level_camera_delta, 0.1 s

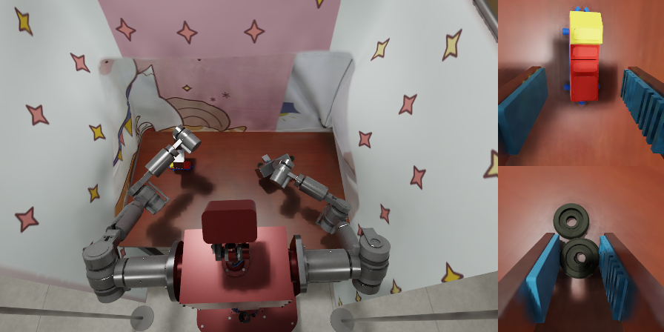R 51 1233 662, -25 87 42, 85 0 52, 27. L -341 1167 670, -22 97 15, 1 -15 99, 52. Camera 1257, -2 88 48, 100 2 0

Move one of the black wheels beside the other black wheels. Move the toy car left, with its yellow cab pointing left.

R505498504500500500488 L501497501500500499501
